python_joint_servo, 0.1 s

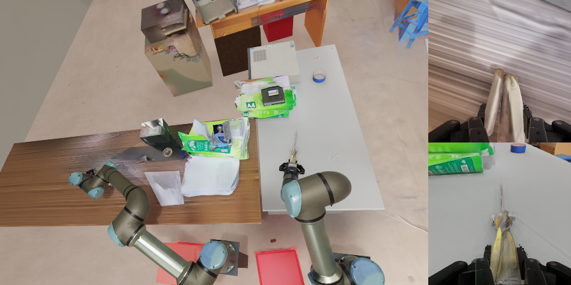R joints 112 -46 129 -224 -114 -161, 543 -59 21, 81 -11 -58, -14 -99 0, 34. L joints 151 -22 34 -114 -99 217, 365 1163 14, 24 10 -97, 41 -91 1, 45. Camera -21 18 1359, 45 27 -85, 12 -96 -24
right.servo_j([1.956, -0.804, 2.245, -3.908, -1.985, -2.814])
right.gripper.move(0.034)
left.servo_j([2.638, -0.378, 0.590, -1.998, -1.728, 3.786])
left.gripper.move(0.045)

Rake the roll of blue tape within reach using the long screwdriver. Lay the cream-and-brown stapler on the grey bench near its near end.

right.servo_j([1.956, -0.801, 2.245, -3.912, -1.984, -2.815])
right.gripper.move(0.000)
left.servo_j([2.635, -0.378, 0.587, -1.997, -1.719, 3.785])
left.gripper.move(0.004)
